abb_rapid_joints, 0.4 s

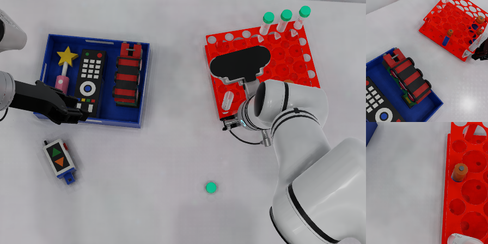R joints 105 119 -78 46 60 33 -25, 426 -83 27, 20 5 -98, 26 -97 0, 16. L joints -91 -85 96 -53 94 87 -82, 404 210 189, 8 -55 -83, -71 -62 34, 32. Camera 172 31 932, 27 0 -96, 0 -100 0
T_ROB_R: MoveAbsJ [105.4,119.0,-77.7,46.4,59.7,32.7,-25.5], vmax, fine, tool0;
T_ROB_R: g_MoveTo 15.9;
T_ROB_L: MoveAbsJ [-90.8,-84.6,96.1,-53.4,94.1,86.5,-82.2], vmax, fine, tool0;
T_ROB_L: g_MoveTo 31.9;

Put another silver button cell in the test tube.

T_ROB_R: MoveAbsJ [101.7,119.1,-75.9,41.8,52.7,31.9,-21.0], vmax, fine, tool0;
T_ROB_L: g_MoveTo 31.8;
